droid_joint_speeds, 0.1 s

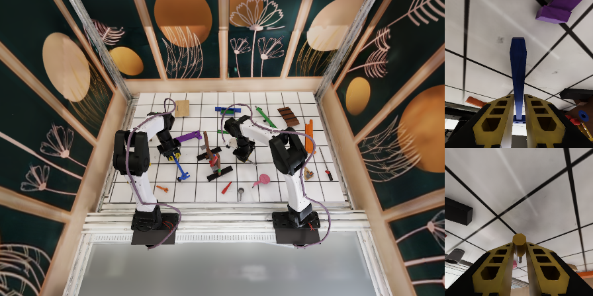R joints 38 121 91 -70 4 -19, 294 -104 39, -10 -16 -98, 82 -57 1, 15. L joints -6 111 77 -68 9 -37, 295 247 49, -23 -13 -97, 52 -86 -1, 12. Camera -182 3 951, 51 1 -86, -1 -100 -1

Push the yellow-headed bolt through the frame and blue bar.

[0.00, 0.01, 0.01, 0.00, 0.00, 0.00, 1.00, 0.00, 0.00, 0.00, 0.00, 0.00, 0.00, 1.00]
